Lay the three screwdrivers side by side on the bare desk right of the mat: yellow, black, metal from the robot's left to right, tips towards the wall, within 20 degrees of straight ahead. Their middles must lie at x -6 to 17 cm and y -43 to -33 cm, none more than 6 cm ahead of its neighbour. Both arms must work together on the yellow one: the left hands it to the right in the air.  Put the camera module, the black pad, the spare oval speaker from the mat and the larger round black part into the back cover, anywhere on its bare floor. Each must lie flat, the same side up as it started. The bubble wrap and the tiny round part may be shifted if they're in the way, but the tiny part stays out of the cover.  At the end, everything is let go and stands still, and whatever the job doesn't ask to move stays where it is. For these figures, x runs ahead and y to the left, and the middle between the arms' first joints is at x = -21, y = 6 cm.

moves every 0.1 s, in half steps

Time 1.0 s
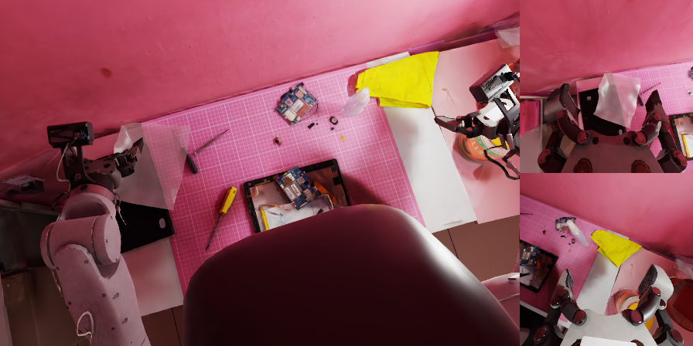C581 R596703322451560563577496564121e612689208 L422702297489561579599499515121e449696176

R477504492500494498460 L517514488498502502460
R452506483501490494460 L533528475494504501460
R434508477499482490460 L546540467490508501460
R430508475499478488460e530478487 L548540465490508503460
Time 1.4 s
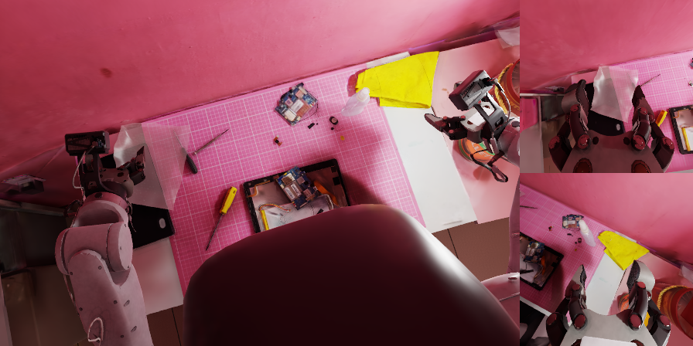C581 R586704319448562559571493570070e612689207 L428708292491564576599501511070e451695172

R432506477501476486468e539470490 L550540465490510503460
R432508473502474484483 L550540465490510501462
R432504475501474486495 L548540463488510503478
R430502477501474488500e531478511 L550538463488510503491
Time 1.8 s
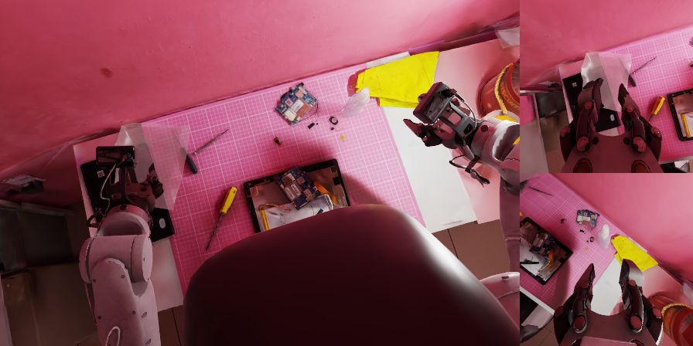C581 R573705314444566551557485581046e617685207 L438716285494570571600504504025e453693164

R432500479503474486500e537472516 L550538463490512503500
R432500475504474484500 L550538463490512501500
R430498477505476486500 L550538461488510501500
R430496479507476489500 L550536463490510503500
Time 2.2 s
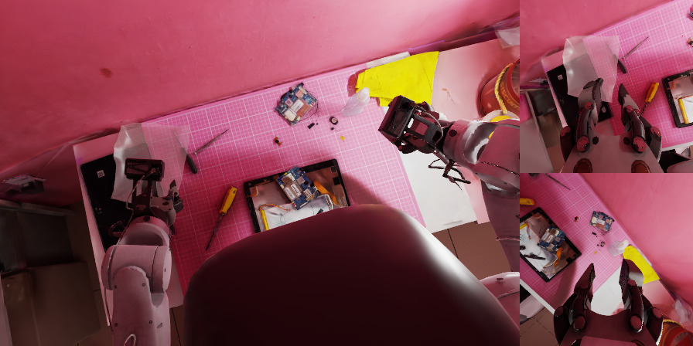C581 R561705309443570544542479588045e621682210 L447723279498574567600505498025e454692159

R430496479507476489500e532474536 L550536463490512501500
R432500479507476489500e538468542 L550534461490512501500
R434506473507474487500 L548532463490512501500
R432508473507476489500 L550528465490512501500
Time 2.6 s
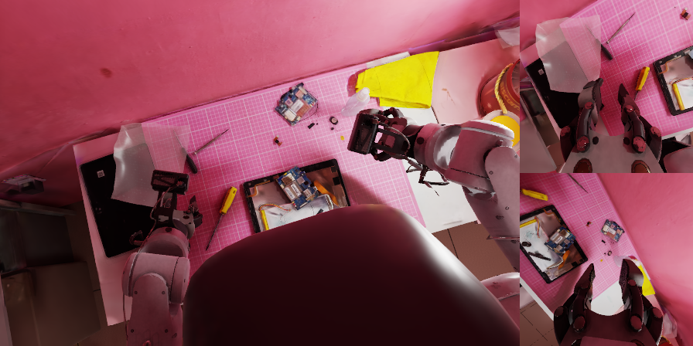C581 R545706304442573537523471593045e626678218 L458730271503580561599505488025e455689154

R432508475509476489500 L546526467490512501500
R434512475509476489500e505492545 L544526466488512501500
R436514473509476491500e505492545 L538526468490512501500
R440516474509476491500 L537526472490512501500
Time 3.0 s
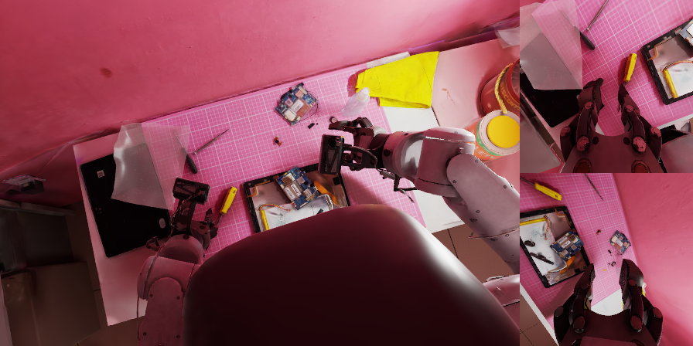C581 R534709299442575533507465593045e626678225 L465734266507583555598505481025e455688152

R444516476511476493500 L531526475490512501500
R448514476511478493500 L528526479490512499500
R452516477509478493500e494500534 L522526482490512499500
R456516479511478493500e498494538 L520526486492512501500
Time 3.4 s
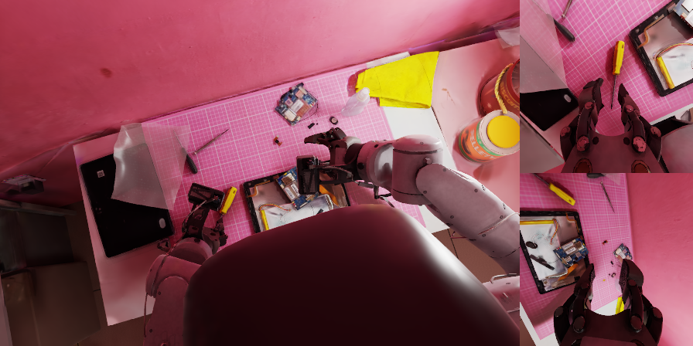C581 R522713294441576528488457590045e623680231 L472740261512587547596503471025e454688152

R463518484513478493500 L513524491492512501500
R466516482511478495500 L509524493490514499500
R469514485511480495500 L504518496492512499500
R471512487510482497500e505486533 L498516500494510499500
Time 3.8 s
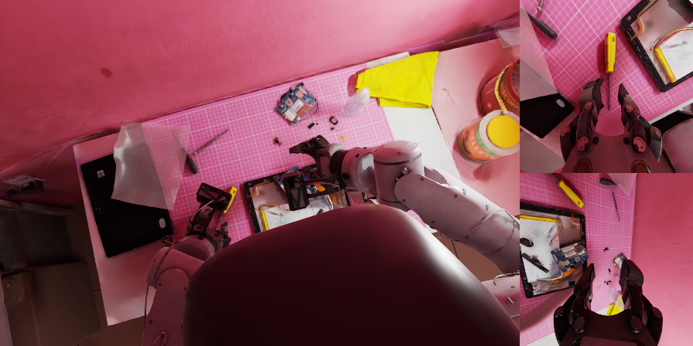C581 R516716290440575526474450583045e622680235 L474745259517590541593500463025e453689155

R481508492506488499500e512476535 L498510500496506500500
R492510497509488495500 L496508502498504502500
R490508497508486497500 L500506500
R489508493506488499500 L500506500
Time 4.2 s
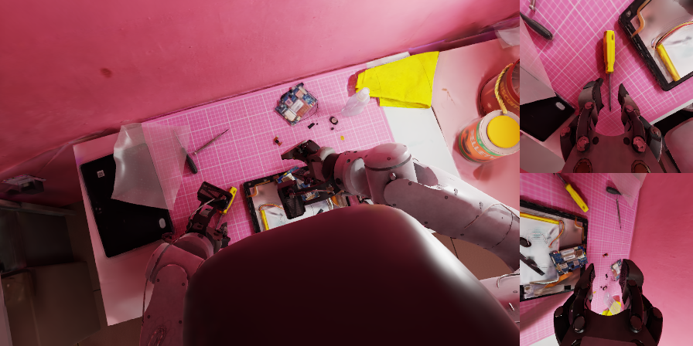C581 R513717289438575524465446577045e623678240 L474746259517590539592500460025e452690156

R492506497508490497500e507480525 L500504500
R490506495508486497500e511476529
R494506499508486497500
R494508499506492499500
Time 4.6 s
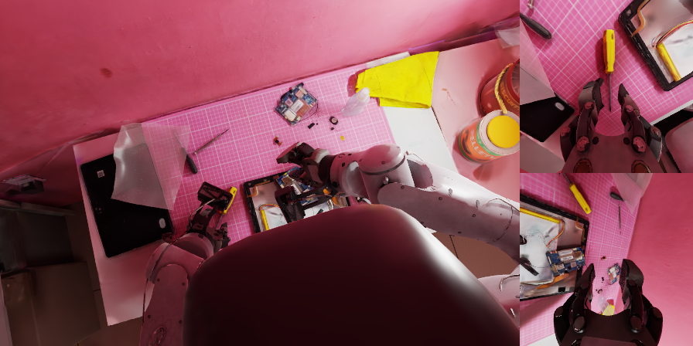C581 R511719287437574523458443571045e624675244 L473747259517591539592500460025e452690156

R494508497
R496504498e503490512
Re504488515
R504500502
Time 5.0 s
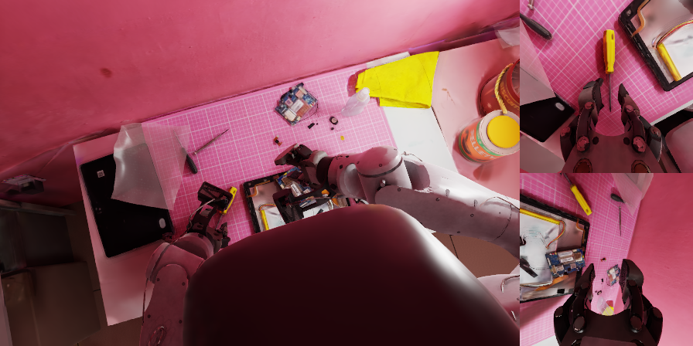C581 R510719287437574523458442570045e624674245 L473747259517591539592500460025e452690156

hold
hold
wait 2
L500516500
L500532502
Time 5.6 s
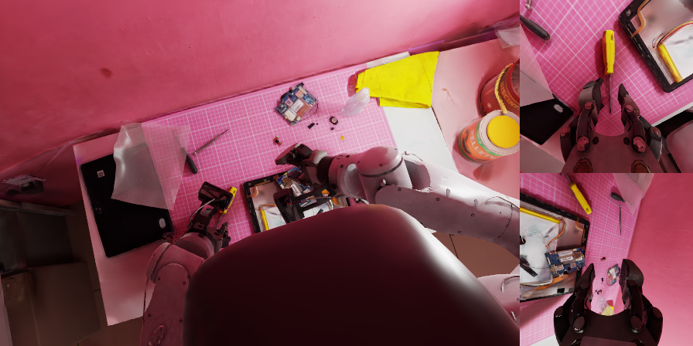C581 R510719287437574523458442570045e624674245 L474749260518590539592499460025e452690156

L498530500
L498522500
L500514500
L498510500
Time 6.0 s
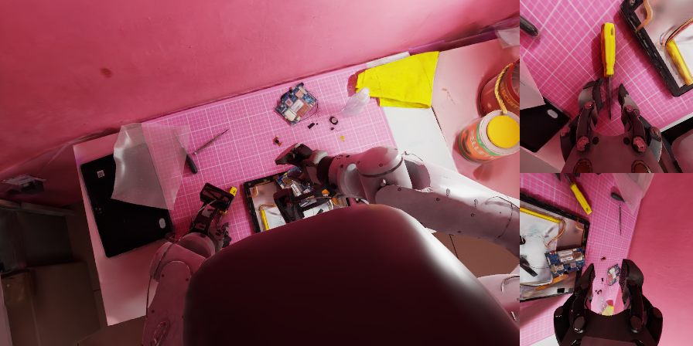C581 R510719287437574523458442570045e624674245 L474753260518590539591499460025e451690157

L498504500498500500475
L498502498498500500475
L498502498498500500487
hold
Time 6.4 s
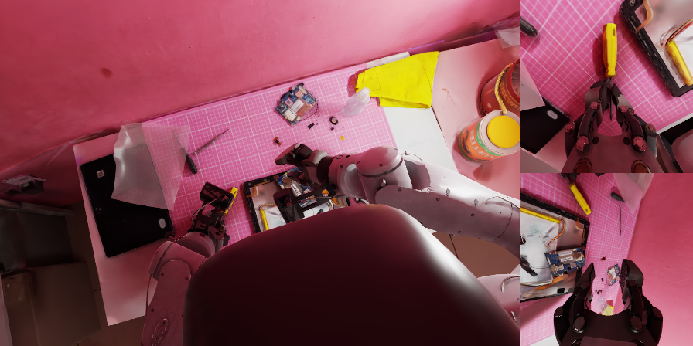C581 R510719287437574523458442570045e624674245 L474753260518591538591499459003e451690157

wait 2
L498486500
L498472500
L502460502
L504456502
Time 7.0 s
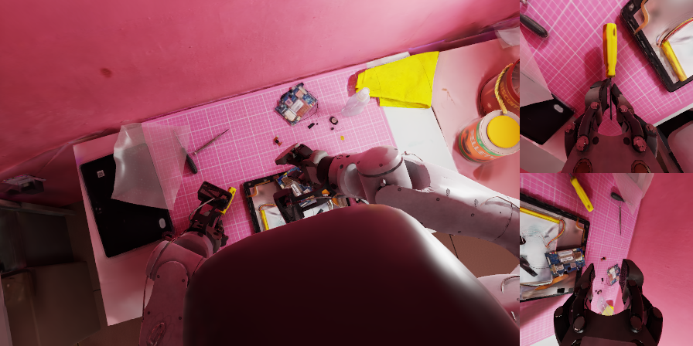C581 R510719287437574523458442570045e624674245 L473749260517591537591499460003e451690157

L504472502
L504488502
L504498500
L504498500
L504498500
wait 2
L512484515499508494498
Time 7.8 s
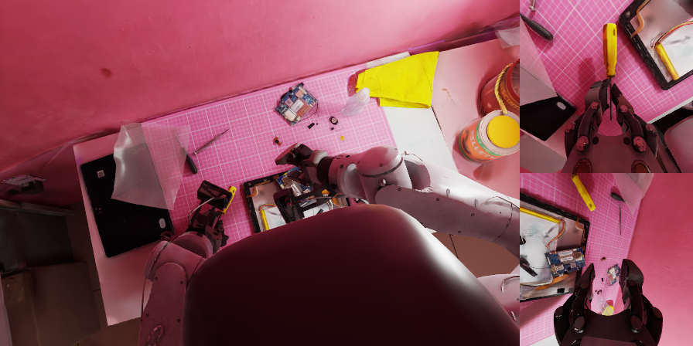C581 R510719287437574523458442570045e624674245 L474745260519591537591498458003e452691158

L525470533495514487498
L525466551494516483498
L527470553492520481498
L523474553490520483498e462516595
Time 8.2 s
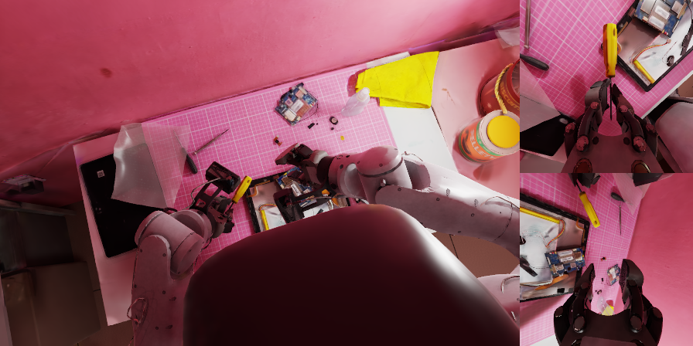C581 R510719287437574523458442570045e624674245 L481739267536589527583482447003e450695172

L523476551490520483498e448508597
L517480546489522487498
L518482542487522487498
L514482540487522487498e417472600
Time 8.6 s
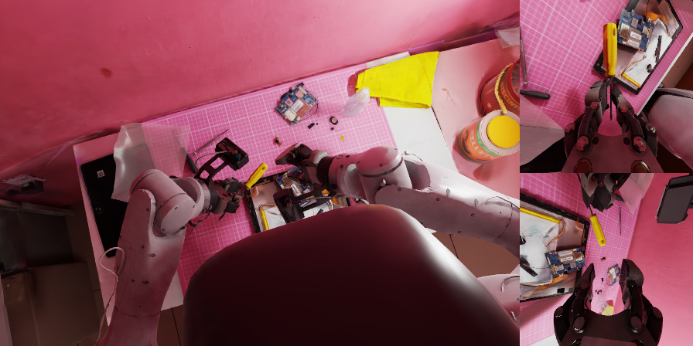C581 R510719287437574523458442570045e624674245 L487736275550586514572468438003e439695189

L510484537487522489498e429464597
L507486533485522488498
L507486529485522488498
L502492520492512495498e466466557
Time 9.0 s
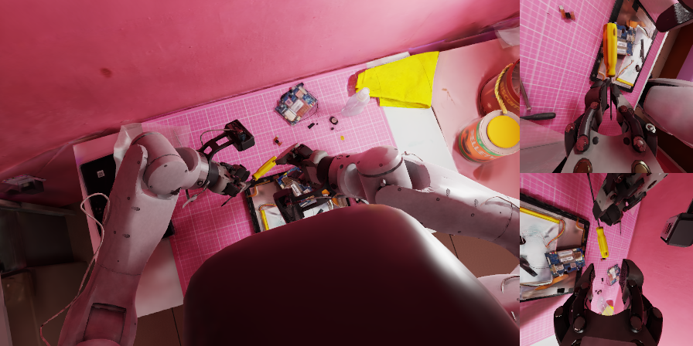C581 R510719287437574523458442570045e624674245 L491732280560580495556453432003e429688207

L500490516490514495498e472464555
L503488512485520492498
L502480520487516493498
L504476519488514495498e481448566
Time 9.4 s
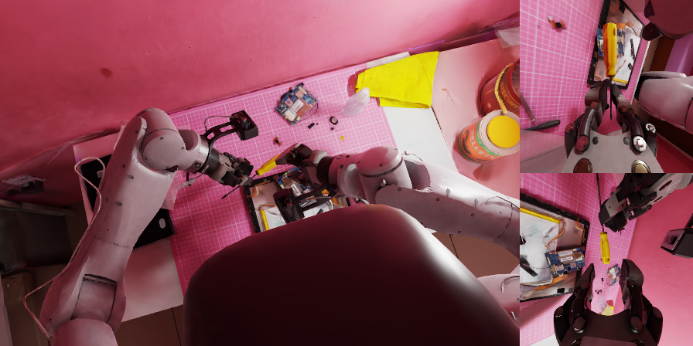C581 R510719287437574523458442570045e624674245 L493729282564575482545444430002e425681219

L499486512494508499498e486464541
L491498509
L494502503
L496500504
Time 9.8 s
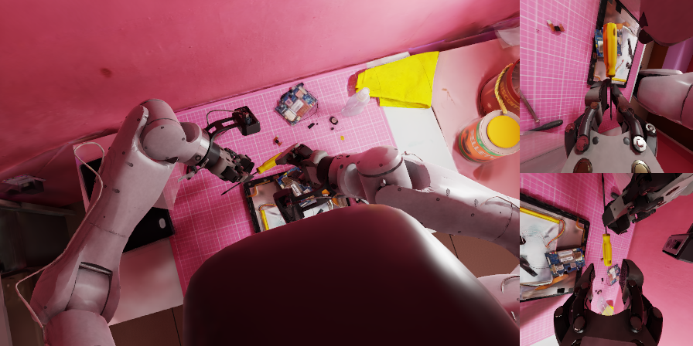C581 R510719287437574523458442570045e624674245 L493728284564574477542442430002e424676224

L498500502
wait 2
R490512503
R479524508
R477530508
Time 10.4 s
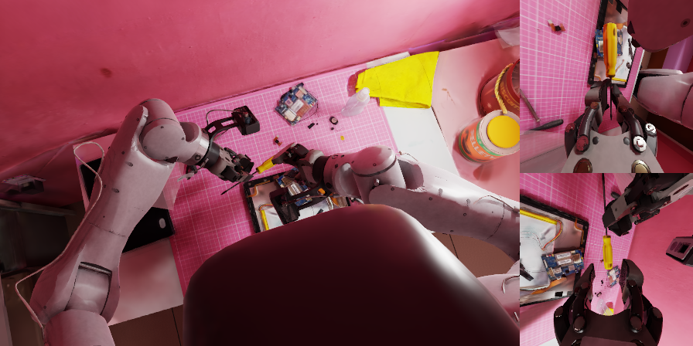C581 R508722288437574524458442570045e622676246 L493728284563574477542442430002e424676224

R479524506e482510516
R485516504e490500517
R489512505
R487512505
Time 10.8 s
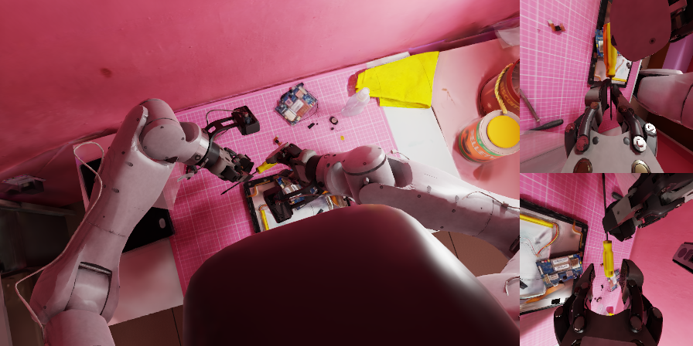C581 R505725289437574523458442570045e620677248 L493728284563574477542442430002e424676224

R489512505
R490510503
R492510503
R492510503e495496514
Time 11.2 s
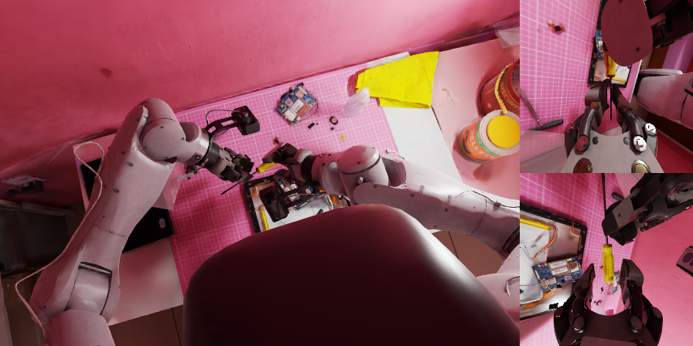C581 R503727289437574523458442570045e618678249 L493728284563574477542442430002e424676224

R492508503e496494516
R496508504
R498506504500498500460
R498504502500498500460
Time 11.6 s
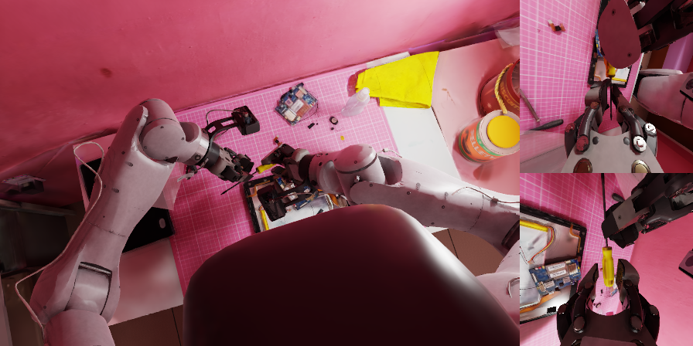C581 R502728290437574523457442570026e617678250 L493728284563574477542442430003e424676224

R500502502500500498469
R500502500500500500482
R500502500500500500482
R500502500500500500482
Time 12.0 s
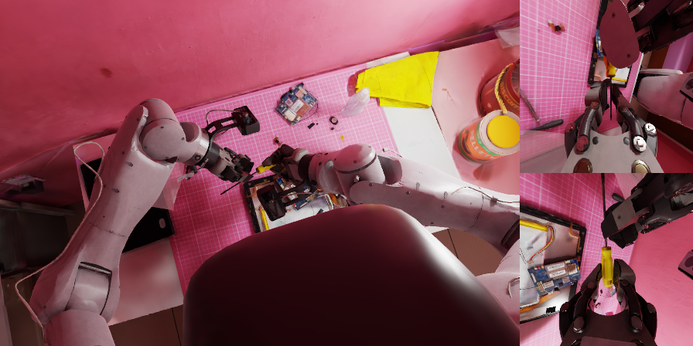C581 R502728290437574523457442569019e617678251 L493728284563574477542442430003e424676224

hold
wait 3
L500498500500500500524
L500498500500500500524
L500500500500500500518
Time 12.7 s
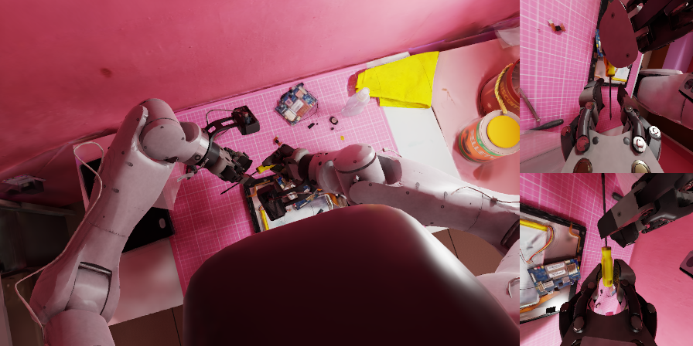C581 R502729290437574523457442569019e617678251 L493728284563574477543442430022e424676224

hold
hold
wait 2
L492490503
L481480506
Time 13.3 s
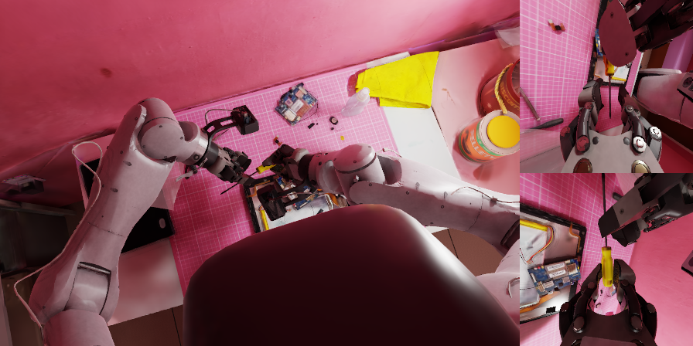C581 R502729290437574523457442569019e618677250 L492727284564574477542442430026e423675225

R524506497496506500490 L470468513
R551512493490512499490 L466462515e462458514
R569518493486522497490 L492490523503500506492e483464524
R573518496482528496490 L519520532505498511492
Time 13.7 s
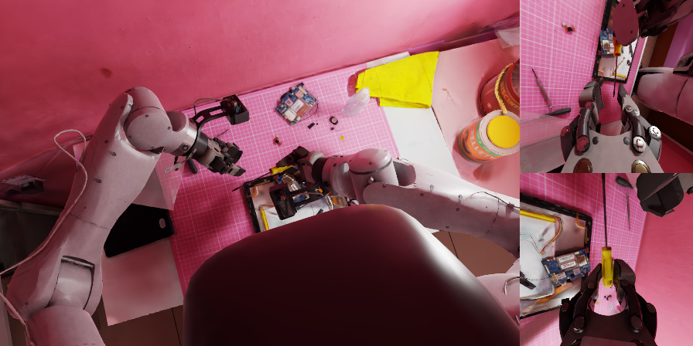C581 R512731289440576524466449579019e624673247 L488723288562575479544444430021e419670228

R573518490480530498490 L537532532507500513495
R575516494484530498490 L540534536508498515500
R575518490484530496490 L540532538508498515500e528476543
R575518492482530496490 L538532536506498515500e527470545
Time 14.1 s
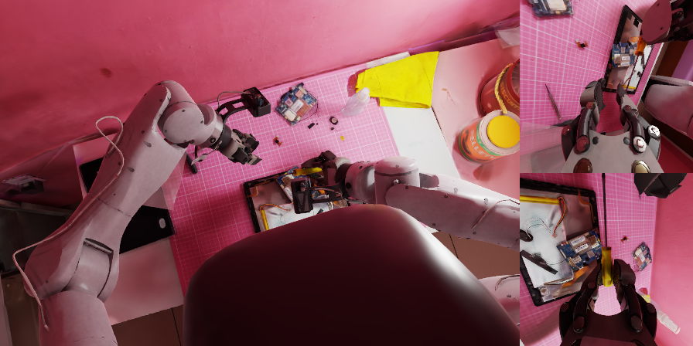C581 R526734287446580527485460590019e632665242 L496729296555582485551453428019e426668235

R575516492484530498490 L530532535508498519500
R577514494486530497490 L535530532508498517500
R576514488484530496490 L533528530508498515500
R573514490486530499490 L529526529508498515500
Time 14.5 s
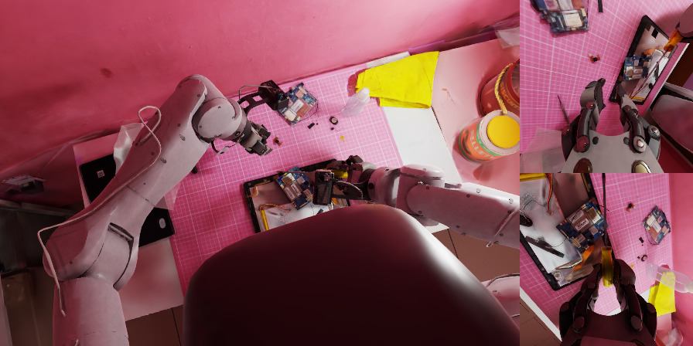C581 R540737286453583529508471595019e638654240 L503736303545589491558464427019e434665241

R573514490486530499490 L528526525508498515500e536486524
R575514490486532499490 L526526523508498515500e536486522
R575510492488532499490 L518526520510498517500
R575510490488530499490 L518526518510496517500
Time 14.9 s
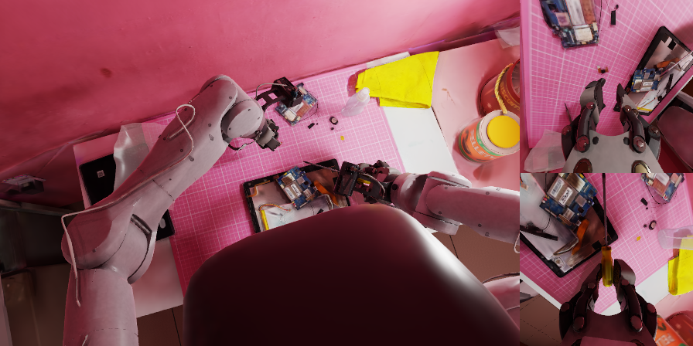C581 R555740285460586532532480593019e641640242 L507741308534594498563476427019e441664245

R575508490490530499490 L517526514508498515500
R578510488488532497490 L513524511508498515500
R578508486488532499490 L509524509508496515500
R575504490492530499490 L508522505508498515500
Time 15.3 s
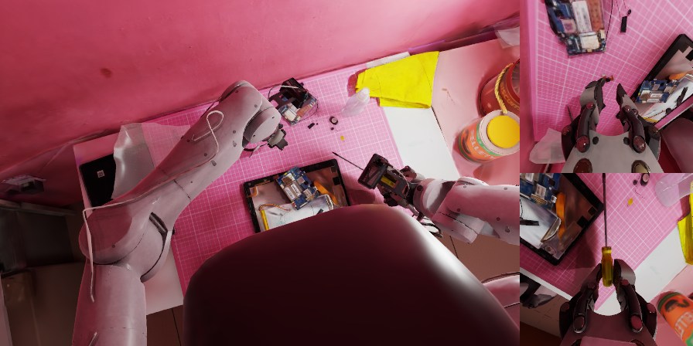C581 R569741283467588534554488584019e641627245 L509745310524597505568487427019e447664246

R577504490492530499490 L506520503508498515500
R577504492492534499490e486444521 L504518500508498515500
R579502496494534499490e484450516 L504516496507500511500
R577502490492532499490 L504512496505500509500
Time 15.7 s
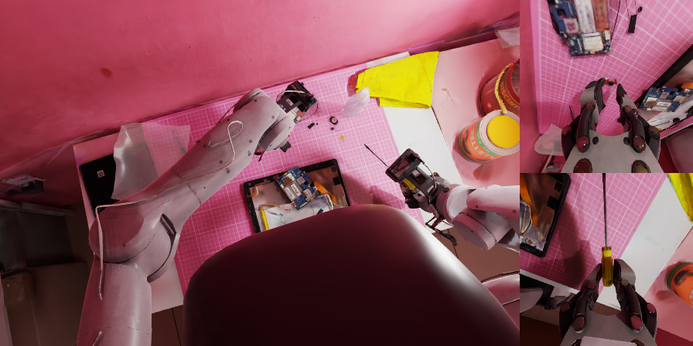C581 R584742282474589536573493568019e639617248 L509748311514598511570498428019e450664246

R573508490492534499490 L504508496
R566510499496532502490 L504504496
R554522500498534504490 L500504496
R546532501498534502490
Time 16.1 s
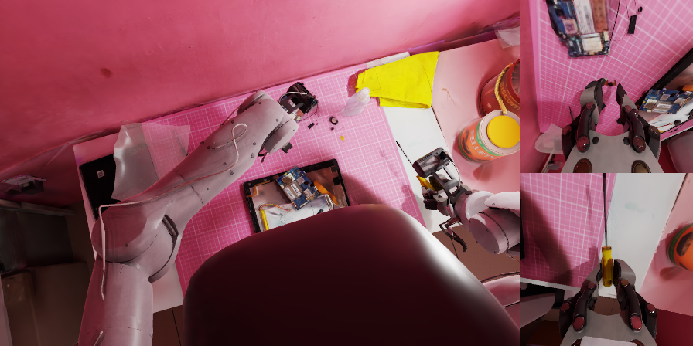C581 R597745281482591538588497548019e639616247 L510749311513598512570499428019e450664246

R526538499498534504490
R514538501499536506490
R502530502500524504490
R498522504500510502490
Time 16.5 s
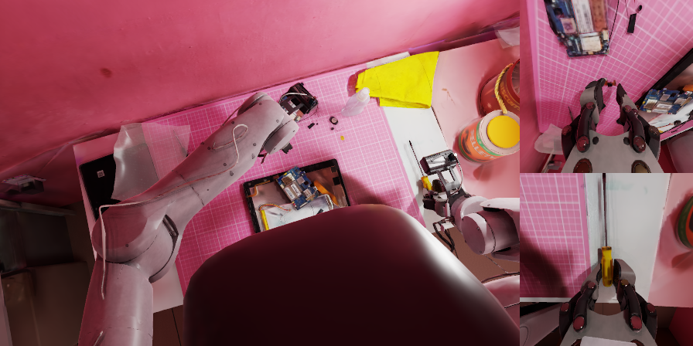C581 R600752280488591540595499530019e641623245 L510749311513598512570500428019e450664246

R498510504500504502514
R499502506502502500512
R499498506502502500509
R497498506
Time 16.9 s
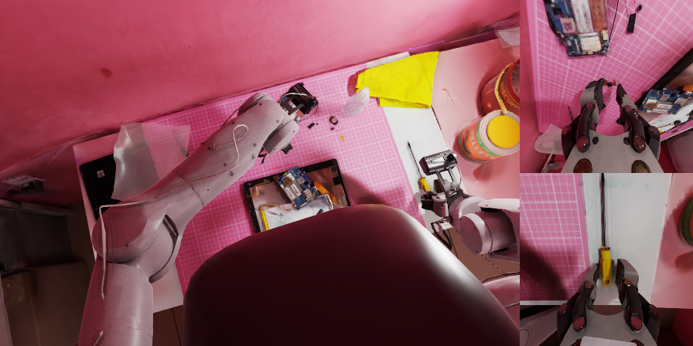C581 R600753280489591540596499528030e641624244 L510749311513598512570500428019e450665246

R497482506
R499468506
R500470504
R500476502
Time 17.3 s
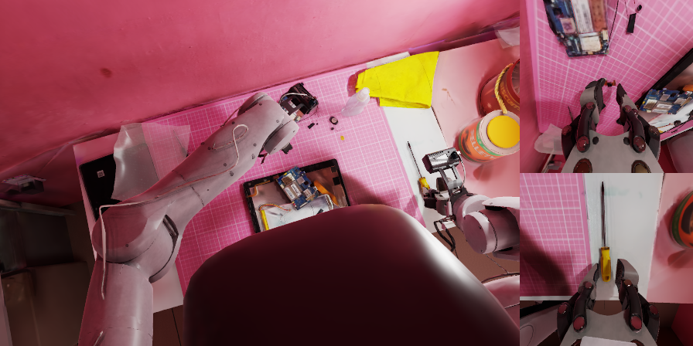C581 R600749281489591540596499528030e640620245 L510749311513598512569500428019e450665246

R500478500
R500480502
R500482502
R498484502
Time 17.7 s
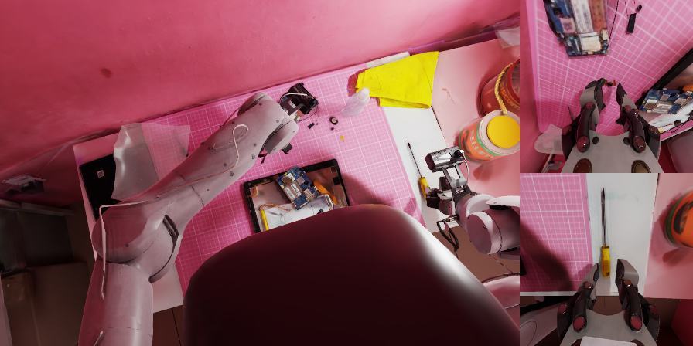C581 R600745281489591540596499528030e639616246 L510749311513598512569500428019e450665246

R500486502
R500486502
R500486502
R498492502
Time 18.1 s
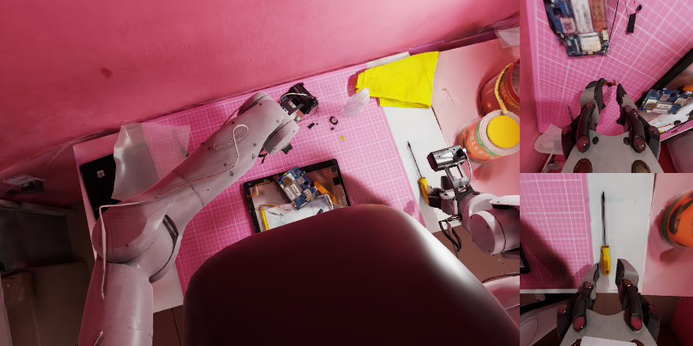C581 R600743281489591540596499528030e638613246 L510749311513598512569500428019e450665246

R498496502
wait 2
L498504500
L498510500
L498510500
L498510500
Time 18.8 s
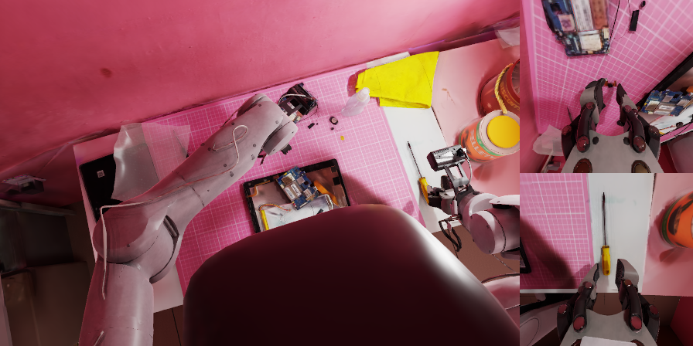C581 R600743281489591541596499528030e638613246 L509751311513598512570500428019e451665246

L500512500
L500512500
L500510500
L500506500
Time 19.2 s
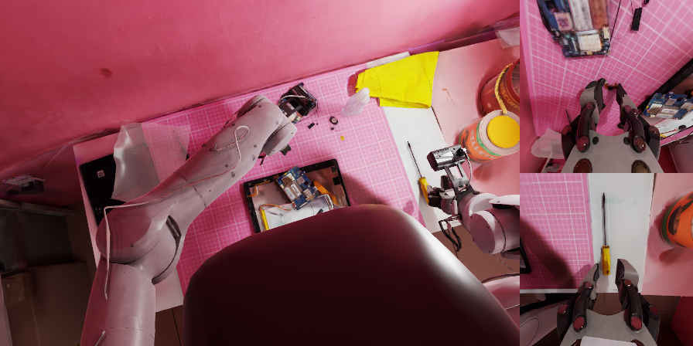C581 R600743281489591541596499528030e638613246 L509753311513598512570500428019e452665246

L500506500
L502504500
L500504500
L500500500
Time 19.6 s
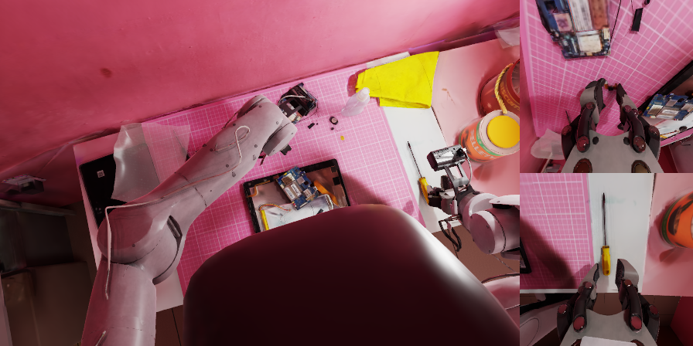C581 R600743281489591541596499528030e638613246 L509753311513598512570500428019e452666246

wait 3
L500502500
hold
L500502500500500500487
L500502500500500500487
L500504500500500500492
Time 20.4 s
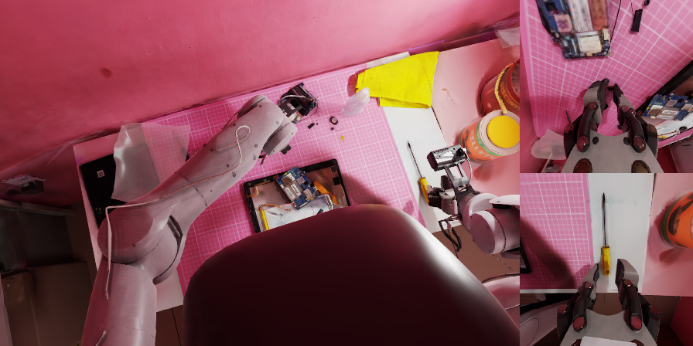C581 R600743281489591541596499528030e638613246 L509753311513598512570500428007e452666246

L498504500
L498502498
hold
L498490498
L498478500
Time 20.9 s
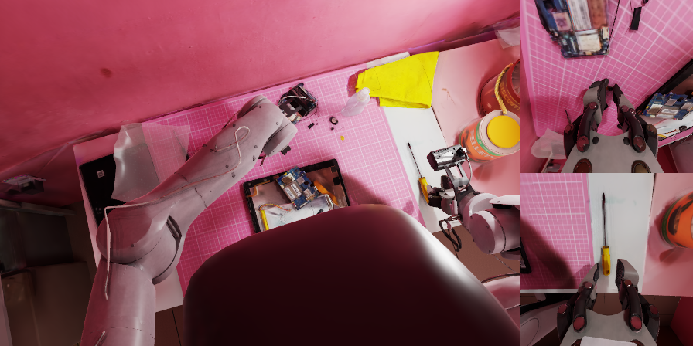C581 R600743281489591541596499528030e638613246 L509753311513598512569500428007e452666246

L500464502
L501452506
L501466506
L501484506
